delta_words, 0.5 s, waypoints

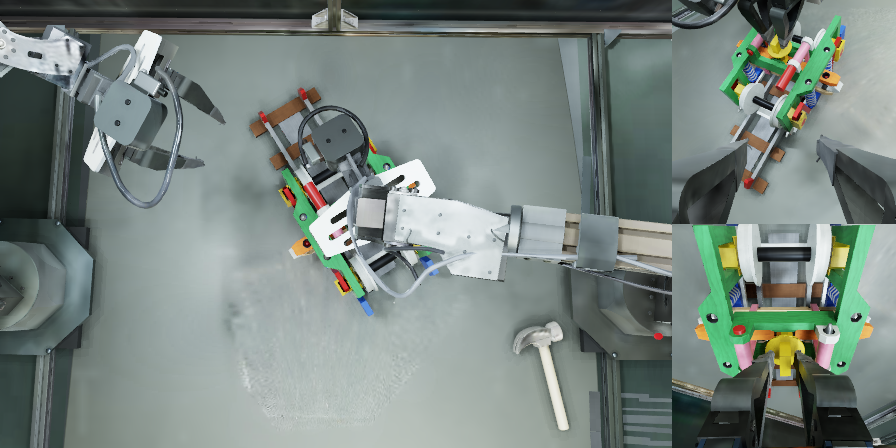R 37 706 110, -14 97 22, -85 -1 -52, 17. L -147 603 175, 67 71 -21, -47 19 -86, 45. Camera 845, 1 99 13, 100 -1 0

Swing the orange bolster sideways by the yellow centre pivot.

R left 1 up 4 tipleft 1 close 1 L right 0 open 1
